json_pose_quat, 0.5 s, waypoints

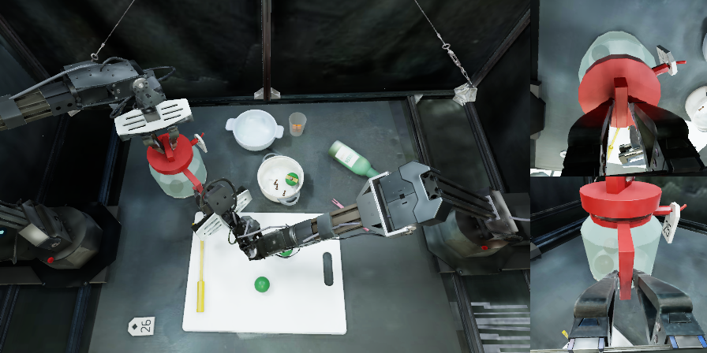R 107 166 70, 74 65 -20, 66 -75 1, 14. L 181 231 155, -1 1 -100, 33 -94 -1, 14. Camera -223 11 811, 44 0 -90, -3 -100 -1
{"right": {"position": [0.107, 0.166, 0.070], "rotation": [0.221, -0.724, -0.275, -0.592], "gripper": 0.014}, "left": {"position": [0.181, 0.231, 0.155], "rotation": [0.006, -0.986, -0.168, 0.003], "gripper": 0.014}}

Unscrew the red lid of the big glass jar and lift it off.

{"right": {"position": [0.107, 0.167, 0.070], "rotation": [0.221, -0.724, -0.276, -0.592], "gripper": 0.000}, "left": {"position": [0.182, 0.229, 0.178], "rotation": [0.000, -0.986, -0.169, 0.000], "gripper": 0.000}}
